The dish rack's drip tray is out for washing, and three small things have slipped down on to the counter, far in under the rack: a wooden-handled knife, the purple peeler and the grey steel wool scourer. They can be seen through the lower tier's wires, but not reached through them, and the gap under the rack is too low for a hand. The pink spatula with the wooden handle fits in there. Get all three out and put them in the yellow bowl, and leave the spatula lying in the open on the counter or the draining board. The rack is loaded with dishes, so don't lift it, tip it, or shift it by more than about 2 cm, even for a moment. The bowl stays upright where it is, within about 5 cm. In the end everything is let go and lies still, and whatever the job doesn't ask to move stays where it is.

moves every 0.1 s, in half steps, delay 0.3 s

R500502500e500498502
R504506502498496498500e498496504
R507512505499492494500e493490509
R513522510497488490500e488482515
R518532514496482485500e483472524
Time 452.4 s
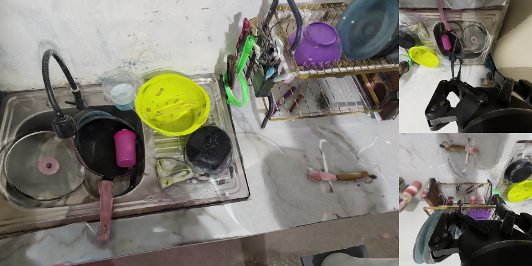C563 R615602327493588547401499486088e622558178 L398601292495587549401503484087e434559145

R526542521494478483500e476462535
R535550528492474479500e470452547
R540558533491470477500e465444556
R542566533489466474500e464438564
R545572532487462474500e463436572
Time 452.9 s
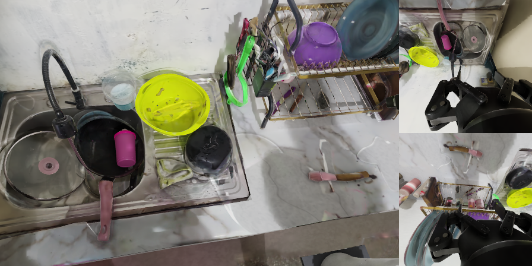C563 R616606327494589544403505477088e621556179 L398601292495587549401503484087e434559145

R547578530487458474500e464436578
R551584528485454474500e466436584
R553588525485452476500e467436591
R554594523483450476500e470438597
R554598517483448478500e473440604
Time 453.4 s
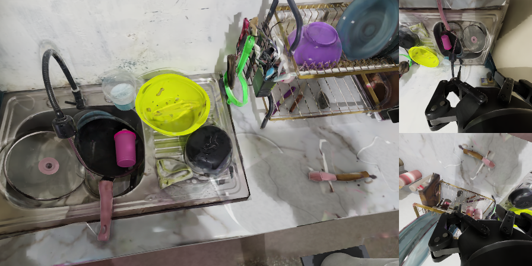C563 R623618330498593537412516455088e616548187 L398601292495587549401503484087e434559145

R553600512482446480500e479444606
R554602506482444482500e483448609
R554602503482444486500e489452611
R553604498481444488500e494458614
R551604494481444490500e500462615
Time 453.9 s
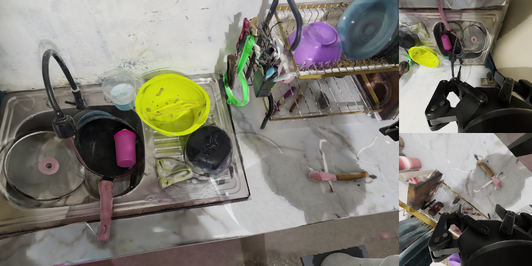C563 R633635331503596526434522428088e612540201 L398601292495587549401503484087e434559145

R548602490481446490500e504468613
R546600485483446492500e509474610
R543596481485448494500e513478606
R539594479486450496500e518484603
R535588476486452498500e520488597
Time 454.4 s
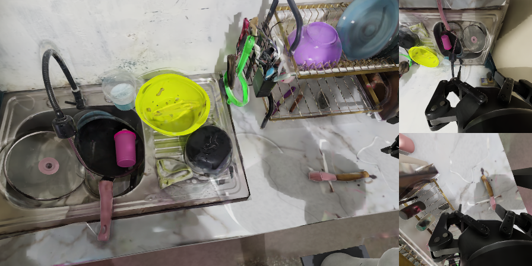C563 R641653327503599515466515407088e611533217 L398601292495587549401503484087e434559145

R531582476488454501500e523492591
R527576477490458503500e524494585
R525570479492462503500e525498580
R521562480492466503500e524500571
R518554484494470501500e523502563
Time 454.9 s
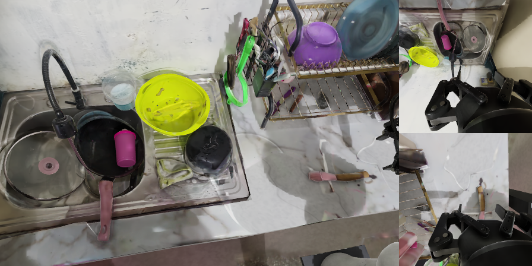C563 R647669321502600505496505400088e613531232 L398601292495587549401503484087e434559145

R514546488496476502500e520502553
R511536491498480502500e517502542
R511526495500486502500e512502532
R508518501502492502500e509502523
R507512505
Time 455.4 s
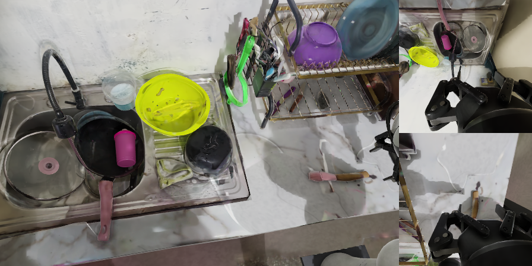C563 R650678316501600500516500401088e616531241 L398601292495587549401503484087e434559145

R505508507
R505506507
R505506507
R505506507
R505506505
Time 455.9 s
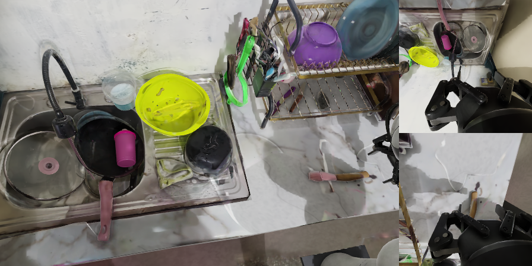C563 R651680315500600499520499402088e617531244 L398601292495587549401503484087e434559145

R504506502
R502504502
hold
hold
hold
